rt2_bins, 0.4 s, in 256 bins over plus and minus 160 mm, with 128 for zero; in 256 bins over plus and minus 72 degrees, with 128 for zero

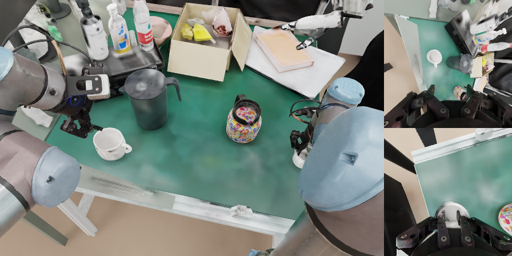R 452 -387 54, -1 0 -100, 50 87 -1, 34. L 435 188 318, 41 -34 -84, 78 -35 52, 87. Camera -3 -7 858, 58 -2 -82, -1 -100 1

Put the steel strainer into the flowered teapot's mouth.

0 150 157 183 128 128 128 102 128 128 128 128 128 128 0
